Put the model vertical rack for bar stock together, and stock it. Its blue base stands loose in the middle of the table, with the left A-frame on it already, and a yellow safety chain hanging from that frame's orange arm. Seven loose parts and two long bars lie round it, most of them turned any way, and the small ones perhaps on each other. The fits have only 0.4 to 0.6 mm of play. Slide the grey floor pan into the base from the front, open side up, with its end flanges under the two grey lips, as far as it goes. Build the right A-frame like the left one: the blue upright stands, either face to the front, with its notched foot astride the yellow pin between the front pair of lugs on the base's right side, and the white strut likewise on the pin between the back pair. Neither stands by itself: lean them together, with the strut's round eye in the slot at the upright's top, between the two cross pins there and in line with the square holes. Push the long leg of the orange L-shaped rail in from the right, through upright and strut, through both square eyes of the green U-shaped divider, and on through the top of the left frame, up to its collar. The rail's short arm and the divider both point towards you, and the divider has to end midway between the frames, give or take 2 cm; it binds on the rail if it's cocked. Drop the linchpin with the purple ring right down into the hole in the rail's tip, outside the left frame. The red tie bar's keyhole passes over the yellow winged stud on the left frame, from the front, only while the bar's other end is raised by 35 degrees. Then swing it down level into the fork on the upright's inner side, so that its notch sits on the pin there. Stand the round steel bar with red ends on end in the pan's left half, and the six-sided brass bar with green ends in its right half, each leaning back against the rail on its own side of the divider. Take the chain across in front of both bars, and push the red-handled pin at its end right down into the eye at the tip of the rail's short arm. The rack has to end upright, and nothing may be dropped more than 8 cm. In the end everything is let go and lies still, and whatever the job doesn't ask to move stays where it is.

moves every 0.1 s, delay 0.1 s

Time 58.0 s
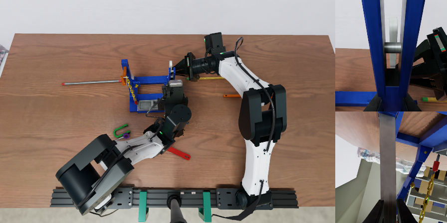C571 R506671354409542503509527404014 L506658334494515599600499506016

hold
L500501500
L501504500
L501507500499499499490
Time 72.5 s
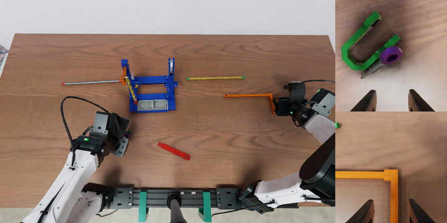C571 R617687332495571570600501506033 L459691285511596524595497468031

R507521489495503498500
R507519487495504498500
R508516487495504498500
R507516486495504499500
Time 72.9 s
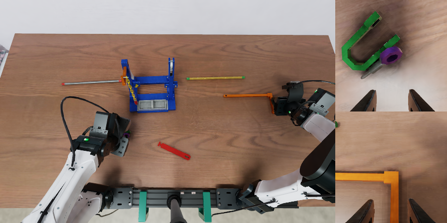C571 R617688333495571570600500507033 L459691285511596525595498468031

R507516485495504499500
R507516485495504499500
R508514487495504498500
R507509491497503498500
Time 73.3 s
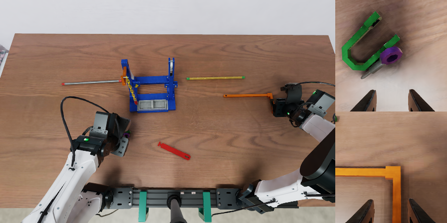C571 R617691331495573568600501506033 L459690285511596525595498468031

R507504495498502498500
R505502497
R502500499
hold
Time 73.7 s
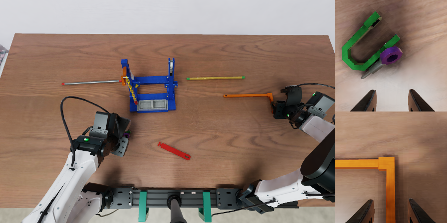C571 R618692330498574567600499504033 L459690285511596525595498468031

hold
hold
R500508506 L498493509502507501500
R499516511501500501500 L496486519504515501500
R499519514 L494484523504523501500
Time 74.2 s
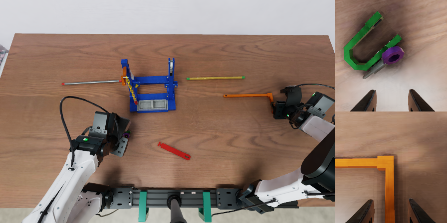C571 R619694330498574567600499504033 L458690285510596525594499467031

R499516514 L497482526504528500500
R498506512 L499483523504531499500
R498499511 L500484522504532498500
R498498509 L500484523504532498494
